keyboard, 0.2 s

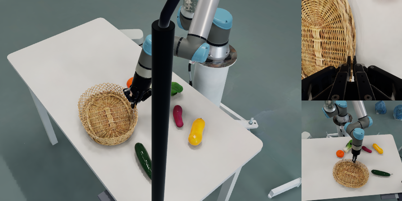R -73 954 873, -29 95 -10, 89 31 33, 6. Camera 1012, 0 73 69, 100 0 0

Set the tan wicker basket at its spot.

> a1 f2 x6
